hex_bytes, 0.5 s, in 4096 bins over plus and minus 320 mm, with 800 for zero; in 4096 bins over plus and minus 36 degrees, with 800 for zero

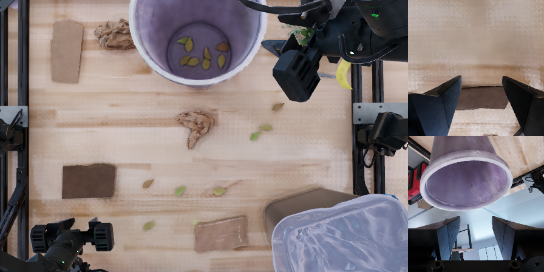R 108 457 154, -62 74 26, -54 -16 -83, 44. L -289 812 -196, 0 96 27, -100 0 -3, 53. Camera 856, 1 100 2, 100 -1 0

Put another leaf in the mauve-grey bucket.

8008008008008008007358337FF7D0800800800589
